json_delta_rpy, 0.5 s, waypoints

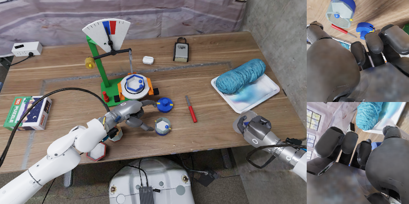R 353 -441 115, 85 -43 -31, -47 -88 -5, 36, tips -46 -141 237, -44 -187 237, -14 -136 142, 7 -136 145, 23 -142 130. L 416 -36 104, -15 -65 -75, 97 -23 0, 92, tips -48 114 231, -50 222 232, -12 139 144, 10 141 147, 28 145 133. Camera 98 -4 788, 50 -7 -86, -13 -99 0

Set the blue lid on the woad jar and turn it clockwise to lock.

{"right": {"position": {"x": 0.1, "y": 2.3, "z": 58.0}, "rotation": {"roll": 1.0, "pitch": -0.3, "yaw": -0.7}, "grip": 0.40, "index": {"index_x": 0.0, "index_y": 0.1, "index_z": 0.0}, "middle": {"middle_x": 0.0, "middle_y": -0.1, "middle_z": -0.1}, "little": {"little_x": 0.0, "little_y": -0.1, "little_z": -0.1}}, "left": {"position": {"x": 0.1, "y": 0.1, "z": 0.1}, "grip": 0.99, "thumb": {"thumb_x": 0.0, "thumb_y": 0.3, "thumb_z": 0.1}, "index": {"index_x": 0.3, "index_y": -0.7, "index_z": 0.2}, "ring": {"ring_x": 0.0, "ring_y": 0.0, "ring_z": -0.1}}}
